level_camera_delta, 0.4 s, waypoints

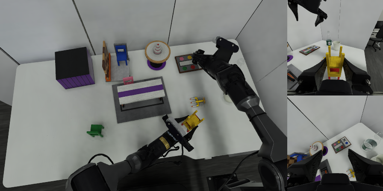R 240 622 402, -1 67 74, 92 29 -25, 76. L 185 729 170, 79 18 58, 59 0 -81, 45. Camera 860, 0 93 37, 100 0 0

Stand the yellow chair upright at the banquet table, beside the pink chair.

R500500500500500500501 L499496500499499500493
